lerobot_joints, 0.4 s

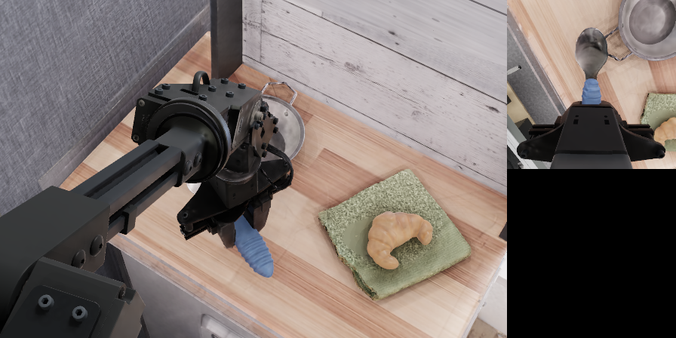R joints 16 -5 40 2 55 -54, 222 61 69, 1 0 -100, 92 -39 1, 22. Camera -12 -121 599, 45 32 -83, 58 -82 0
{"j1.pos": 16.2, "j2.pos": -5.2, "j3.pos": 40.5, "j4.pos": 2.1, "j5.pos": 54.9, "j6.pos": -53.7, "grip.pos": 39}

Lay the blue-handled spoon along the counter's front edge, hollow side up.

{"j1.pos": 16.8, "j2.pos": -2.0, "j3.pos": 43.2, "j4.pos": 2.8, "j5.pos": 49.3, "j6.pos": -71.0, "grip.pos": 26}
